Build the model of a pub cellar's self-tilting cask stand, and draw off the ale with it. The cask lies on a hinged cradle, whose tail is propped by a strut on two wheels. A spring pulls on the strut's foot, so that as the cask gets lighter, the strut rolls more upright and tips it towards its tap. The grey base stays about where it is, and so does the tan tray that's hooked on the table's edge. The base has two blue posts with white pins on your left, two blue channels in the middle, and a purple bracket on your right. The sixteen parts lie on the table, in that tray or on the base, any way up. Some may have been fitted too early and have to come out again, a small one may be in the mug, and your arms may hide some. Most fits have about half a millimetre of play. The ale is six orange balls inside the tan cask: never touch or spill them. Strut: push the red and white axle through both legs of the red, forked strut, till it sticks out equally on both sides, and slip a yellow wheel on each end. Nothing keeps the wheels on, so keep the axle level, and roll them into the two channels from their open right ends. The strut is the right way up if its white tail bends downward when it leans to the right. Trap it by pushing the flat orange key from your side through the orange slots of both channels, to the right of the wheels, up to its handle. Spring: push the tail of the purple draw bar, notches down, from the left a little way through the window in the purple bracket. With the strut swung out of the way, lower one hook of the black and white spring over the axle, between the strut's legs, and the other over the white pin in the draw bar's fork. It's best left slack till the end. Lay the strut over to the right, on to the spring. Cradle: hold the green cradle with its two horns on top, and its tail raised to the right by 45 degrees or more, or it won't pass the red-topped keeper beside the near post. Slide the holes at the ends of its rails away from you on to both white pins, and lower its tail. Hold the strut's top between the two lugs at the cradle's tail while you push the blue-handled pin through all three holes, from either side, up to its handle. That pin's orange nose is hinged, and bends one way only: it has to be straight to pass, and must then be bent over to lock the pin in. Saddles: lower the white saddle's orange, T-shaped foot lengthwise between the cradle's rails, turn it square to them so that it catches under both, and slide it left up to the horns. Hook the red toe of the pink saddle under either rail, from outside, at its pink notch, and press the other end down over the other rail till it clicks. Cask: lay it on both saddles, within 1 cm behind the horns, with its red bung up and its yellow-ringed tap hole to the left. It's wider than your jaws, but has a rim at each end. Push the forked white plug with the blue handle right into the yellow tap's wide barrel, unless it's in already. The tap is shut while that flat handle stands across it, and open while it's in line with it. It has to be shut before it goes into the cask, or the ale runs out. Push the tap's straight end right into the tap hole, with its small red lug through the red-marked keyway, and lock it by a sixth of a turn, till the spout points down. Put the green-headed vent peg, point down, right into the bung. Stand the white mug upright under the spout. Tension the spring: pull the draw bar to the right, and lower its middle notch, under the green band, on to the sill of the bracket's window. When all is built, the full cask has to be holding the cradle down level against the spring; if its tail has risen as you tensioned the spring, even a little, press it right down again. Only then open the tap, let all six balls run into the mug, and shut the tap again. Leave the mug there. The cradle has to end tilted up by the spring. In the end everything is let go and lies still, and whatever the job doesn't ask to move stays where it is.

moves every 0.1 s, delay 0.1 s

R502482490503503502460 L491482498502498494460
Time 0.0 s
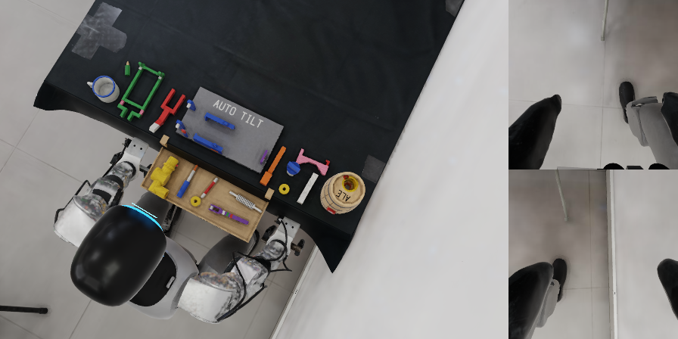C579 R529853272532587537588488453079e497770238 L416851327504590544591515461078e413767284

R504464480506506504460 L481464496503496488460
R510442487512508504460 L486444504507497484460
R514434497514507503474 L494436513509498483475
R514434497513504501486 L493436513510500487487
R511435496511501499500 L493436510510501490500
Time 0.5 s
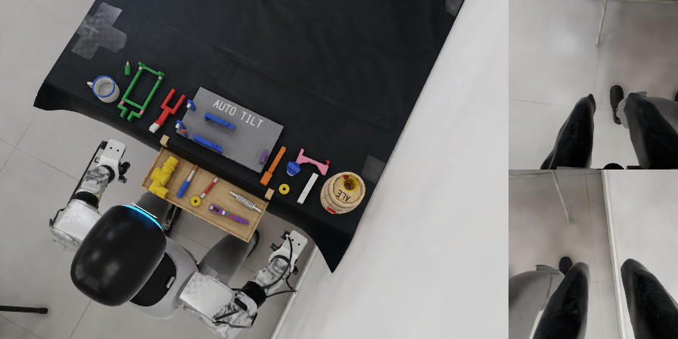C579 R531835261530586542583498445021e489770218 L407833323517586549594501466021e400766266

R509434500511498497500 L496436509510504493500
R508434501510496495500 L498435509511505495500
R507434502510495494500 L497436508510505496500
R507434502509495494500 L498435508510505496500
R504435505510494494500 L502436508510506496500
